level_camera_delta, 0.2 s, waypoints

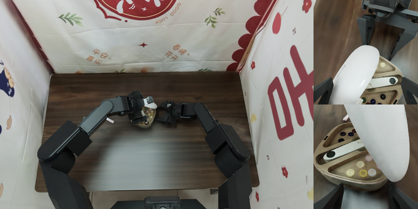R 15 1224 488, -87 47 12, 14 0 99, 60. L -46 1134 483, 51 81 29, 25 19 -95, 89. Camera 1254, 1 91 40, 100 -1 0

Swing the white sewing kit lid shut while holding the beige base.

R496500500500499501501 L489512468500500500501
